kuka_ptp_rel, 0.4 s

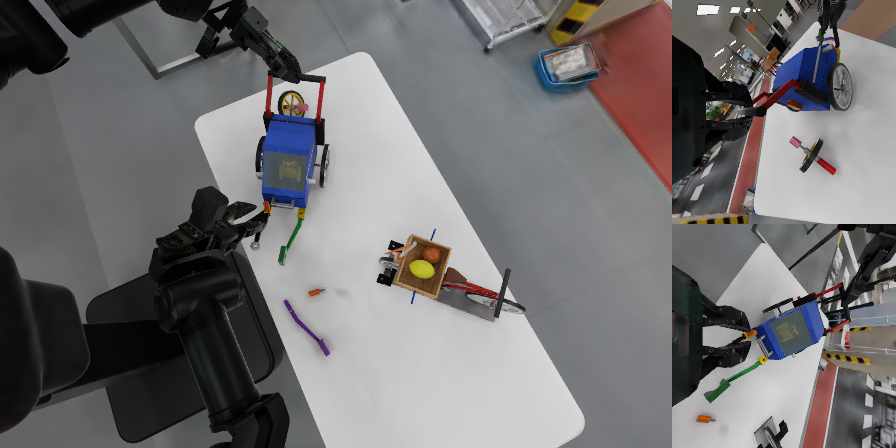R joints -53 -24 88 -117 -93 21 -72, 368 113 143, 60 34 -73, 48 -88 -2, 19. L joints -52 55 -36 -63 -128 -51 52, 586 356 216, 46 -67 -59, 48 74 -47, 16. Camera 449 -166 899, 10 22 -97, 91 -42 0

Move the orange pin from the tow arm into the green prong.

R: PTP_REL {A1 3.86, A2 5.50, A3 3.64, A4 3.89, A5 10.37, A6 -2.49, A7 -7.07}
R: GRIP(20.1)
L: GRIP(0.0)
